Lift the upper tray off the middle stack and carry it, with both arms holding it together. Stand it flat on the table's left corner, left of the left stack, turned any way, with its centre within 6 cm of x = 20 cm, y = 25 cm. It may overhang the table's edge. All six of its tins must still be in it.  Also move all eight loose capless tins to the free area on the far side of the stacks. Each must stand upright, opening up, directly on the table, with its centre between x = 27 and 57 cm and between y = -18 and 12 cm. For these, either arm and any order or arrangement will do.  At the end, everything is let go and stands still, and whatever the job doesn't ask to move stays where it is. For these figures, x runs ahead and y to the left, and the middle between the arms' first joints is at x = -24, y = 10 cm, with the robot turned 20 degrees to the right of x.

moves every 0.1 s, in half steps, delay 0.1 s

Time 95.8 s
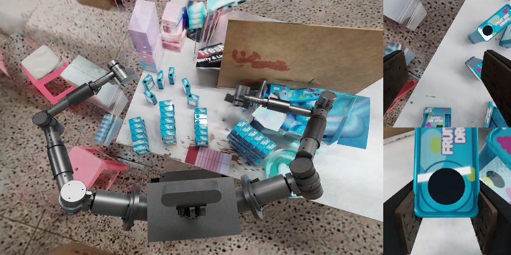C572 R572817397519587545592500461031e640720338 L406780407492596526596501527061e351704322

R500500500500500500494
R494480501500500500504
R492462503
R469438505498492500500
R449420514500484500500
R434418517500478502500
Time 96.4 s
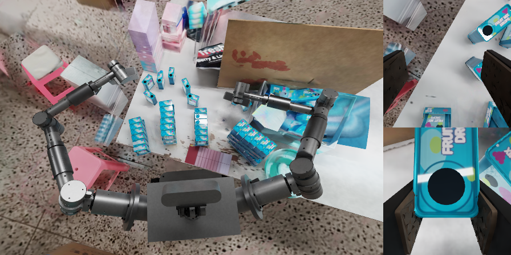C572 R567808397517588545594499465031e638716340 L406780407492596526596501527061e351704322

R430422518500472500500
R426426520502468500500
R424430520500468500500
R422432520500470500500
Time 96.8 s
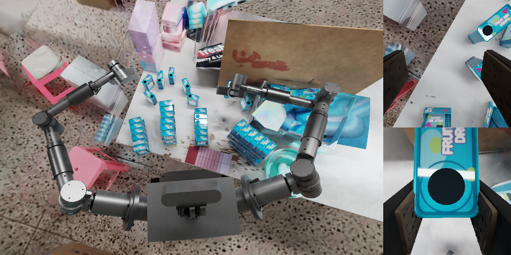C572 R552792401507588547599499486031e634709344 L406780407492596526596501527061e351704322

R420432521502470502500
R420434519500470502500
R420434519500470500500
R416436521500468500500
